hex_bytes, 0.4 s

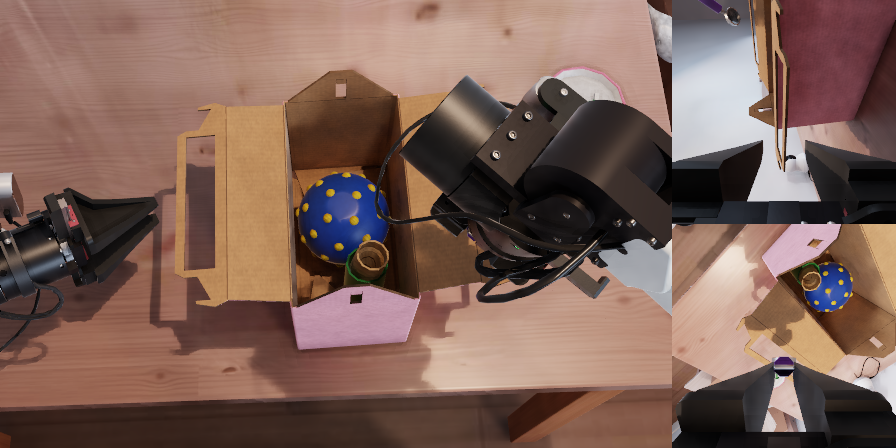R 120 593 248, -1 94 34, -78 -22 59, 16. L -183 711 308, 86 17 47, -17 98 -3, 37. Camera 885, 0 92 39, 100 0 0

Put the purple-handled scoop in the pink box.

948A0B843751A0F7BCFFF800800800800800800979
